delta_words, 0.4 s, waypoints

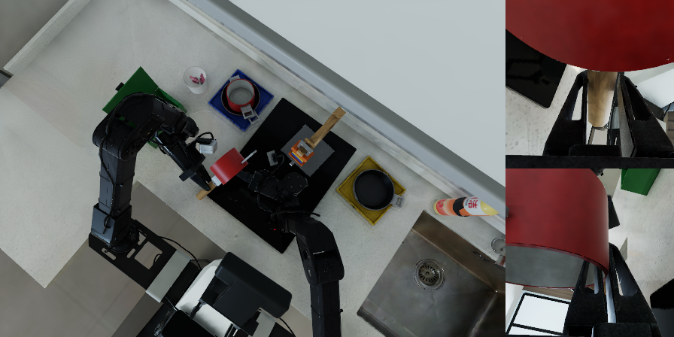R -58 802 129, -91 -8 40, 1 98 21, 5. L -128 800 87, 61 38 -69, -15 -80 -58, 21. Camera 900, 0 99 17, 100 0 0

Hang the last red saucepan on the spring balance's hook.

R down 1 tipaway 0 close 5 L right 1 up 3 near 2 tipaway 13 ccw 9 tipleft 7 close 21
